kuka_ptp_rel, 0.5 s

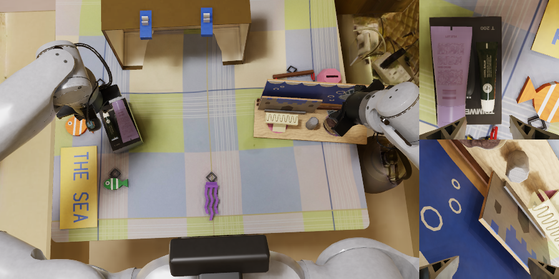R joints 43 3 -61 -120 -126 -47 -21, 364 -291 190, 35 23 -91, -71 69 -10, 41. L joints 8 -27 8 -103 15 -29 -74, 383 261 160, 0 0 -100, -33 94 -1, 26. Camera 91 11 1116, 22 -1 -98, -5 -100 0

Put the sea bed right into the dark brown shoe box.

R: PTP_REL {A1 -0.53, A2 2.69, A3 -5.65, A4 -3.73, A5 12.46, A6 2.72, A7 20.36}
R: GRIP(41.7)
L: GRIP(25.6)
